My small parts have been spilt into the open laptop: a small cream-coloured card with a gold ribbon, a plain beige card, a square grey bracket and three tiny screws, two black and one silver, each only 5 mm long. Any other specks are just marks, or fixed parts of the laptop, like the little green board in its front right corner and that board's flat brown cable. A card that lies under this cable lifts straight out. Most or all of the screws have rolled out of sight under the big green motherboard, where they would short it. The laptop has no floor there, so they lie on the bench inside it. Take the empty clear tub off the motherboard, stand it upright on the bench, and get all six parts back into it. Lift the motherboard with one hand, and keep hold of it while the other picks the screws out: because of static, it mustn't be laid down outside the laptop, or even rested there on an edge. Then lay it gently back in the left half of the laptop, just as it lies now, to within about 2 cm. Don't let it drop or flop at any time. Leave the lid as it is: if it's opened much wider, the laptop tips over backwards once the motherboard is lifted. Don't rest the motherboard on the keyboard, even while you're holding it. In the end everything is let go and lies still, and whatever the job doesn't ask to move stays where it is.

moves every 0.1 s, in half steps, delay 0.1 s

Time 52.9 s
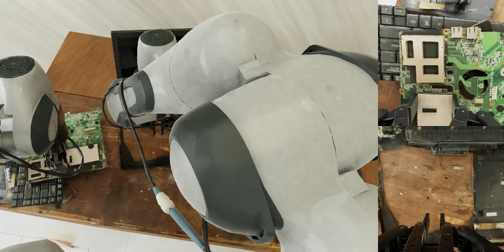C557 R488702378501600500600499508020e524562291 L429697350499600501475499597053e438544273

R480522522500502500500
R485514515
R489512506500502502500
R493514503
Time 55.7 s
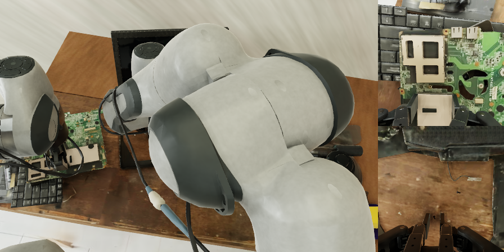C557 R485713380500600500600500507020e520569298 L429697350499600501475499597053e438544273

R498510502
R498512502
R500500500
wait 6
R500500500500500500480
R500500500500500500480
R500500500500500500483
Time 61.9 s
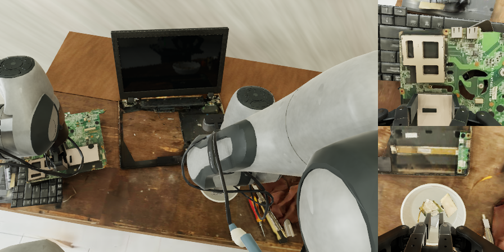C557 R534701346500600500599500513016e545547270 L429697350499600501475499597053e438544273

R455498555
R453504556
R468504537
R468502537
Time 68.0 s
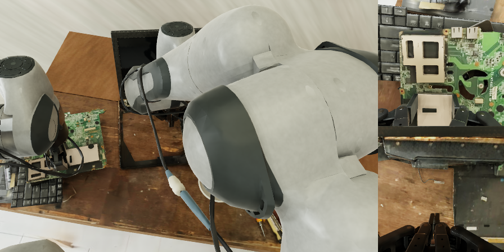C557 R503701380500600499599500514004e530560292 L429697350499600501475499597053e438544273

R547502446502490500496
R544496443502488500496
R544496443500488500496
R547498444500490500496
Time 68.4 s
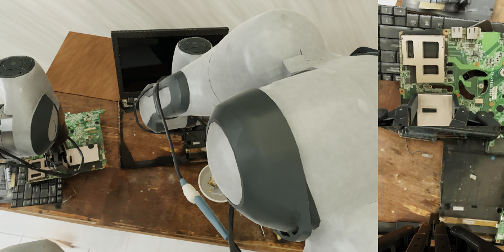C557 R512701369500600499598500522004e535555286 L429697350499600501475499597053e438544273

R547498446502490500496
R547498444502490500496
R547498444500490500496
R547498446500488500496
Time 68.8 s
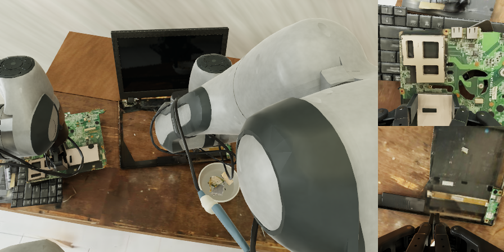C557 R520701359500600499596500528004e539551280 L429697350499600501475499597053e438544273

R547498448500488500496
R547500444502490500496
R547498444502490500496
R547498444502490500496
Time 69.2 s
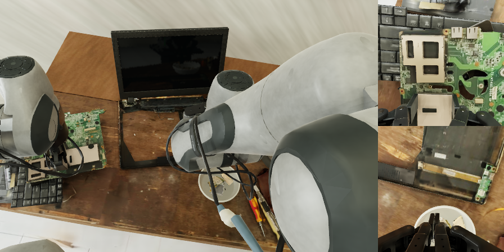C557 R531701346500600500593500536004e544547272 L429697350499600501475499597053e438544273

R542508451500490500496
R535514461500492500496
R527518470500494500496
R522514478500494500496
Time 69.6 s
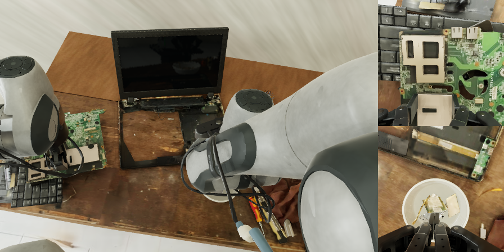C557 R537703338500600499591500541004e547546268 L429697350499600501475499597053e438544273

R517510483
R508512490
R503514495
R502518500
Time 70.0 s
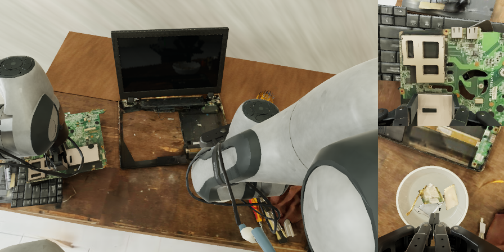C557 R539705336500600499591500542004e547546269 L429697350499600501475499597053e438544273

R500518502
R500516502
R500516500
R502512500
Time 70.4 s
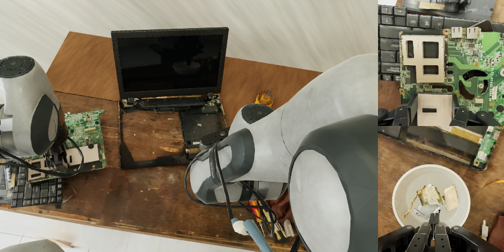C557 R539708336500600499591501542004e546547272 L429697350499600501475499597053e438544273

R500508502
hold
hold
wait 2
R500500500500498500514
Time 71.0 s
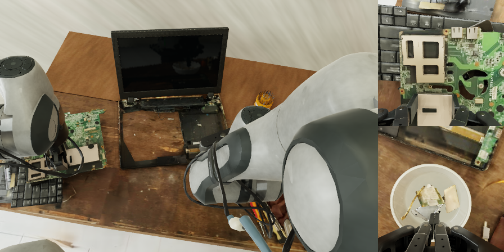C557 R539709336500600499591500542005e545548274 L429697350499600501475499597053e438544273

R500500500500498500512
R500500500500500500511
hold
R496476503500502500500
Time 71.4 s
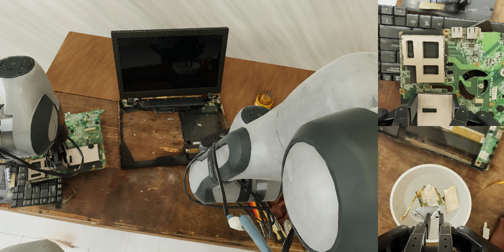C557 R539709336500600499590500543016e546547271 L429697350499600501475499597053e438544273

R493454505500506500500
R471448518500520500500
R452462527500532498500
R459488522500520498500
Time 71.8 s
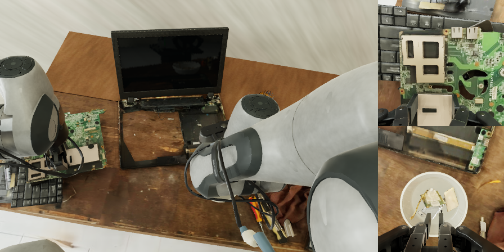C557 R533700340500600500596500529016e546546267 L429697350499600501475499597053e438544273

R462498523500522498500
R461500530500534500500
R439500542500538500500
R436502540498536500500
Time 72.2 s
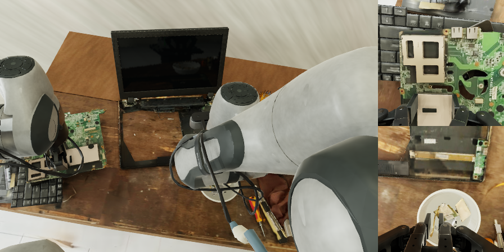C557 R523700347500600500600500506016e543547272 L429697350499600501475499597053e438544273

R444502539498536498500
R444500539498538498500
R440502538500538498500
R442502539500538500500
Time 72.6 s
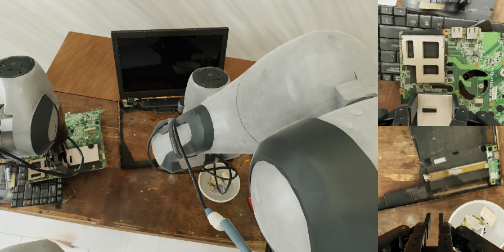C557 R511701355500600500598500478016e537550278 L429697350499600501475499597053e438544273

R444502537500538500500
R442500539498536500500
R440500540500536498500
R443500541500538498500
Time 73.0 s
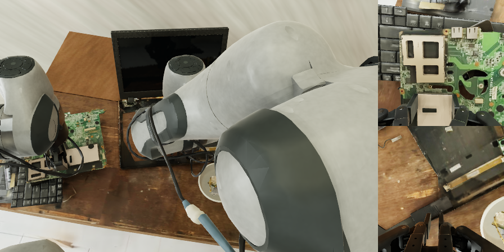C557 R499701363499600500588500452016e531554283 L429697350499600501475499597053e438544273

R443502541500538498500
R445502541500538500500
R445500541500538500500
R444500539500538498500
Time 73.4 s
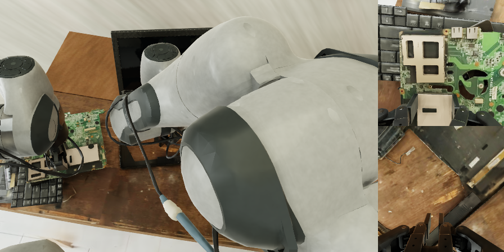C557 R489701370499600500573501432016e525558288 L429697350499600501475499597053e438544273

R444500539498536498500
R444502539500536498500
R468502526500522498500
R475506521500518498500
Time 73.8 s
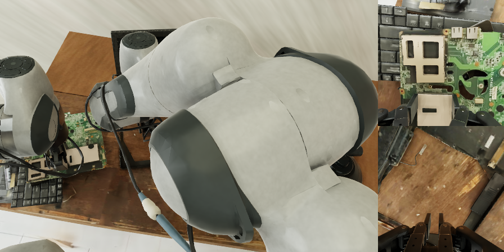C557 R478702377500600500554500416016e519564292 L429697350499600501475499597053e438544273

R477508521500520500500
R470510524500518500500
R475508517500516498500
R488508510500510498500
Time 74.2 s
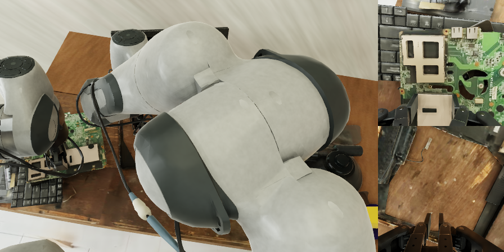C557 R473704381499600500544500410016e516568294 L429697350499600501475499597053e438544273

R495510507
R497516505500504500500
R495514507
R495512505500504500500
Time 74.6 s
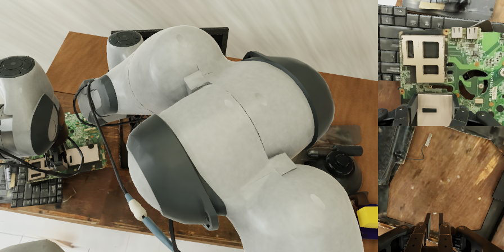C557 R472707382499600499542500409016e514570296 L429697350499600501475499597053e438544273

R495510505
R495510505502504498500
R496504503
hold
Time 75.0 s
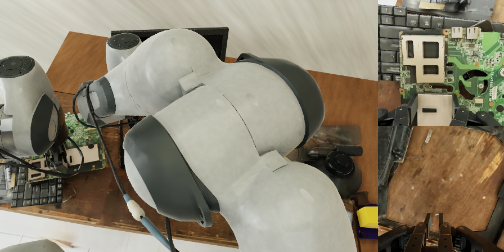C557 R471709382500600499540500408016e513572296 L429697350499600501475499597053e438544273

R504498501
R505498503
R502498502
R502496502
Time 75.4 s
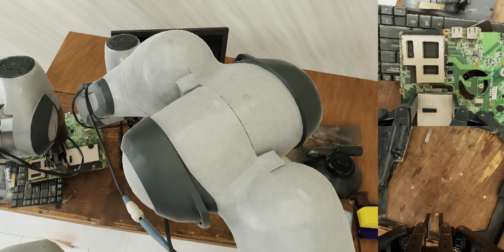C557 R471709382500600500540500408016e513572296 L429697350499600501475499597053e438544273

R502498502
R502498502
R502498502
R502498502
R502498502
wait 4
R502504498
R503510495
R501508496
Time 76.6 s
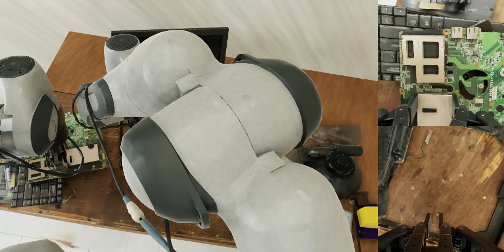C557 R472710382500600500540500408016e512572296 L429697350499600501475499597053e438544273

R500510498
R498514498
R498512500
R498510500
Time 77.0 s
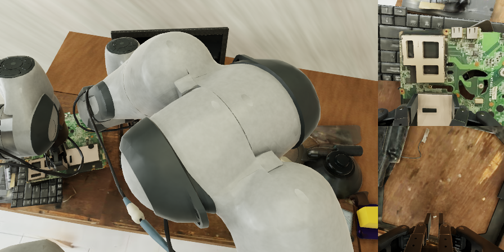C557 R472712381501600500540500408016e512572297 L429697350499600501475499597053e438544273

R498506500
R498510500
R498512500
R496510501
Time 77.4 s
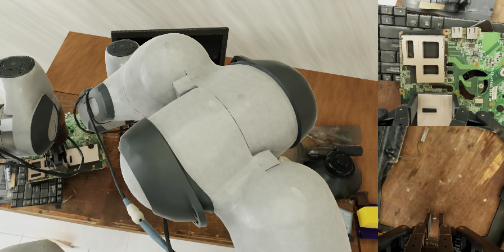C557 R472713381501600500540500408016e512573297 L429697350499600501475499597053e438544273

R496508501
R496510501
R498512500
R498514500
R500500500
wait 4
R500500498500500500484
R500500500500500500484
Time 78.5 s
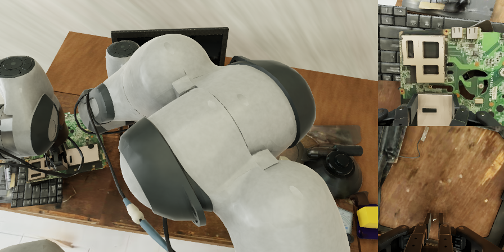C557 R472713382501600500540500408014e512573297 L429697350499600501475499597053e438544273

R500500500500500500487
hold
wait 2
R500478500
R500458500
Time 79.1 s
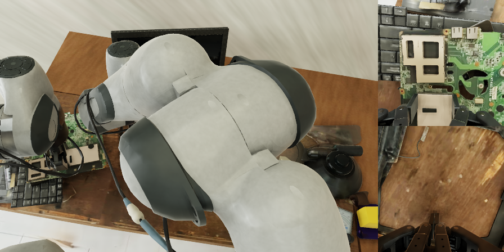C557 R471711382500600500540500408004e513570295 L429697350499600501475499597053e438544273

R518434488500490498496
R537428479500480498496
R555452469500472500496
R563476468500466500496
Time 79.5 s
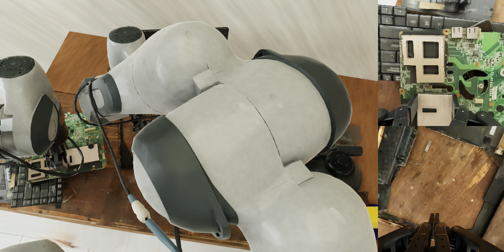C557 R479698378500600500554500416004e519563291 L429697350499600501475499597053e438544273

R567500467500464500496
R561502468500464500496
R561498466500466500496
R563498468500466500496
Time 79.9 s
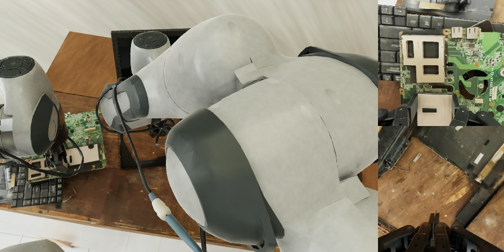C557 R492699371501600500574499433004e527557286 L429697350499600501475499597053e438544273

R563498466500464500496
R563498468500464500496
R561498468502466502496
R561500466500466502496
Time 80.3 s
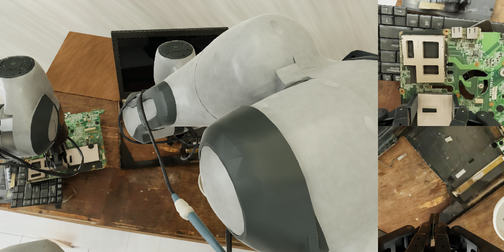C557 R503698365501600500588499452004e532553283 L429697350499600501475499597053e438544273

R563500466500464500496
R561498468500464500496
R561496468502466500496
R563498466500464500496
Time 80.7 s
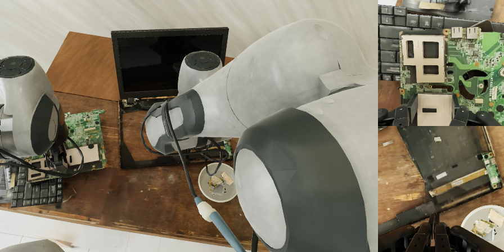C557 R516698359500600500597500476004e538550278 L429697350499600501475499597053e438544273

R563500468500464500496
R562500470500466500496
R537500483500480500496
R530508484500484500496
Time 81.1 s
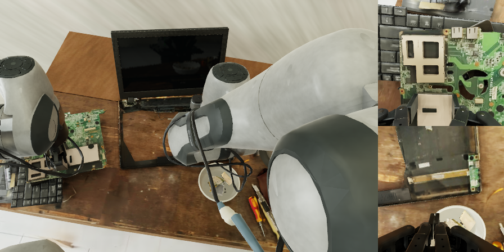C557 R528698352500600499600500500004e543548274 L429697350499600501475499597053e438544273

R526516487500482500496
R535520483500484500496
R528516489502486500496
R511506496500492500496
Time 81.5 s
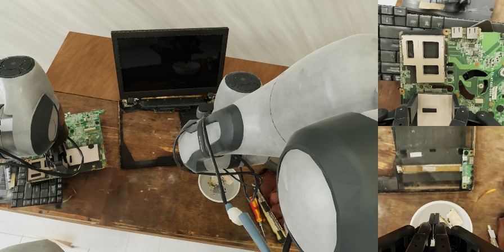C557 R533701350501600500599500511004e544548274 L429697350499600501475499597053e438544273

R504512499
R502516502
R502520502500498500496
R502518502
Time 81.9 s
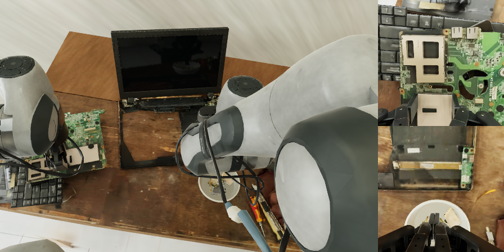C557 R534704349501600499599499512004e544548276 L429697350499600501475499597053e438544273

R502514500
R502516500
R502514500
R500508502
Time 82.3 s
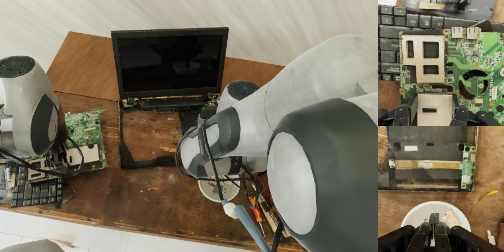C557 R534706349501600499599499512004e543549278 L429697350499600501475499597053e438544273

hold
hold
hold
hold
R500500500500498500515 L520500507
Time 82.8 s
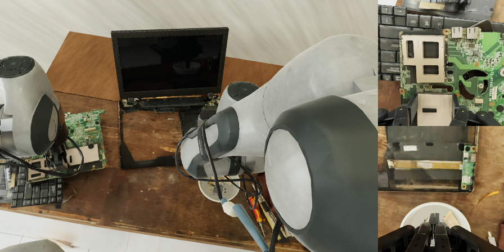C557 R534707349501600500599499512005e543550278 L429697350499600501475499597053e438544273

R500500500500498500515 L541500513
R500500500500500500514 L565500518
R500500500500500500505 L569500520
L556500516
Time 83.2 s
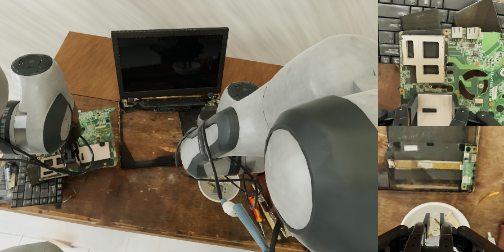C557 R534707349501600500599500513019e543549278 L441697354499600501475499597053e439544275

R500484498 L556500516
R501466496 L560500517
R503460493 L560500517
R506460468 L560500517
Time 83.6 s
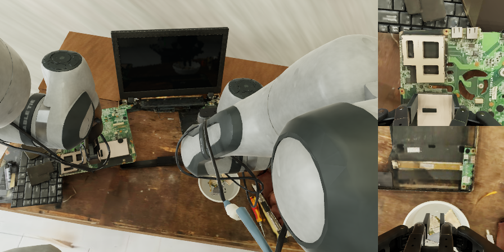C557 R534701349500600500599500513019e545548273 L452697357499600501475499597053e440545278

R508462448 L558500518
R508462444 L560500517
R508470454 L560500517
R507484462 L560500517
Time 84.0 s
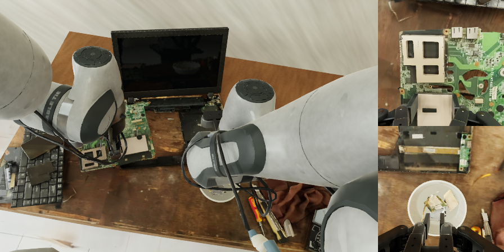C557 R535694339500600499599500513019e549544260 L466697361499600501475499597053e440547283

R506492468 L558500518
R505492483 L560500517
R503496495 L559500520
L558500518
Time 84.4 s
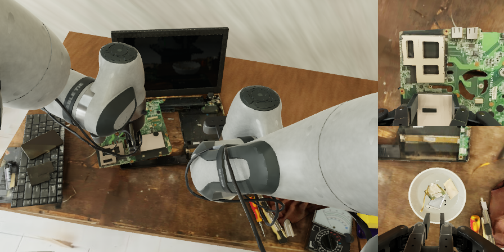C557 R536693336500600500599500513019e550543255 L477697364499600501475499597053e441548288

L560504517
L556510518
L541510513
L528518509
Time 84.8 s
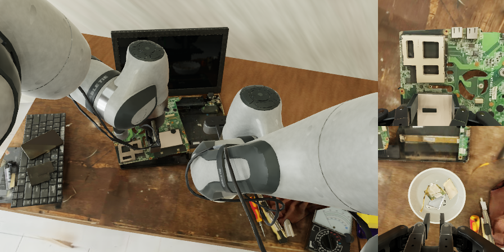C557 R536693336500600500599500513019e550543255 L489699367500600501475499597053e442551295

L518522509
L520520507
L513524504
L494522503
